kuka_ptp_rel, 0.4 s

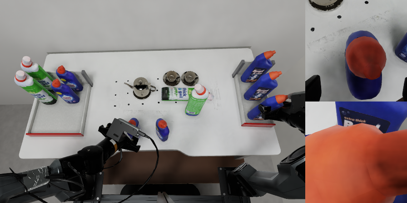R joints -53 85 -39 66 44 -110, 275 -465 155, 71 7 -70, 12 -99 2, 88. L joints -63 62 -25 50 31 -72, 183 121 161, 56 -31 -77, -50 -87 -1, 78. Camera -11 7 862, 41 2 -91, -2 -100 -3

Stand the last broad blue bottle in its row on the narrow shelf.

R: PTP_REL {A1 0.03, A2 0.06, A3 -0.04, A4 0.04, A5 0.11, A6 0.38}
R: GRIP(99.8)
L: PTP_REL {A1 2.12, A2 4.79, A3 0.96, A4 10.34, A5 -4.30, A6 -9.82}
L: GRIP(76.9)
